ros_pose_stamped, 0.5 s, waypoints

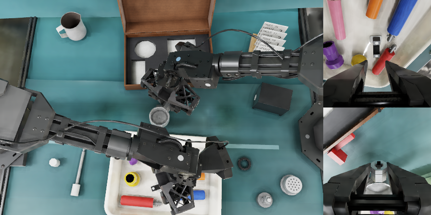R 83 -9 45, -9 6 -99, -53 -84 0, 23. L -129 -1 89, -12 20 -97, -94 -35 5, 27. Camera -159 -11 792, 30 3 -95, 2 -100 -2
right_pose: {position: {x: 0.0832, y: -0.0089, z: 0.0449}, orientation: {x: -0.959, y: 0.278, z: 0.051, w: 0.017}}
right_gripper: {position: 0.0232}
left_pose: {position: {x: -0.1286, y: -0.0010, z: 0.0895}, orientation: {x: -0.815, y: 0.568, z: 0.107, w: 0.046}}
left_gripper: {position: 0.0267}

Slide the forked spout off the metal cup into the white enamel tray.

right_pose: {position: {x: 0.0828, y: -0.0110, z: 0.0391}, orientation: {x: -0.959, y: 0.278, z: 0.049, w: 0.012}}
right_gripper: {position: 0.0000}
left_pose: {position: {x: -0.1283, y: -0.0014, z: 0.0901}, orientation: {x: -0.815, y: 0.567, z: 0.107, w: 0.046}}
left_gripper: {position: 0.0261}
